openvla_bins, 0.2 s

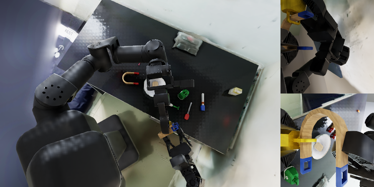R 134 158 669, -30 -70 64, 81 -55 -22, 40. L 99 143 559, 10 99 -7, -28 -4 -96, 6. Camera 808, 0 -21 -98

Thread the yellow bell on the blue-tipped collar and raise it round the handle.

128 129 128 126 124 129 0 130 127 128 136 141 125 0
